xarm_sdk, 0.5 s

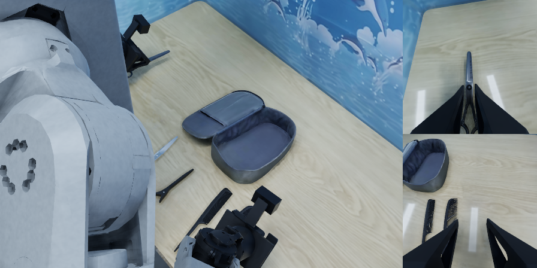R 286 -218 84, 69 12 -71, 15 -99 -2, 49. L 418 337 44, 71 -3 -70, -12 -99 -8, 18. Camera -72 -476 948, 39 47 -79, 77 -64 0
right.set_servo_cartesian([285.6, -218.2, 84.3, -178.5, -44.7, 7.4])
right.set_gripper_position(463)
left.set_servo_cartesian([417.6, 336.8, 43.7, -173.8, -45.4, -11.4])
left.set_gripper_position(166)

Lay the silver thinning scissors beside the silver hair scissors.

right.set_gripper_position(469)
left.set_servo_cartesian([416.7, 334.4, 45.5, -173.2, -45.9, -11.8])
left.set_gripper_position(88)
